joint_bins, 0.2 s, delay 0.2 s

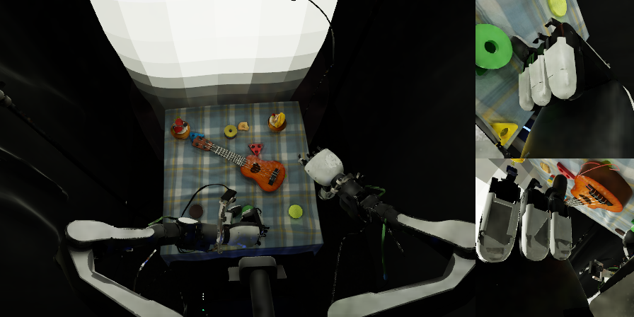R joints -55 -39 47 6 43 -73, 403 -220 67, 2 42 -91, -87 -44 -22, 93, tips 37 135 71, 40 13 87, 26 79 3, 39 82 -12, 57 74 -22. L joints 48 -66 46 63 -30 98, 309 -8 23, 56 -20 -80, -38 -93 -3, 42, tips 22 -106 82, 23 -41 88, 19 -76 14, 35 -76 4, 52 -75 -7. Camera 71 33 1095, 37 -2 -93, -6 -100 -1

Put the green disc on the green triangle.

128 128 128 128 128 128 255 128 128 128 128 128 128 128 128 128 128 128 128 128 128 128 128 128 128 128 128 128 148 128 127 128 128 129 128 128 128 128 128 128 128 128 128 128
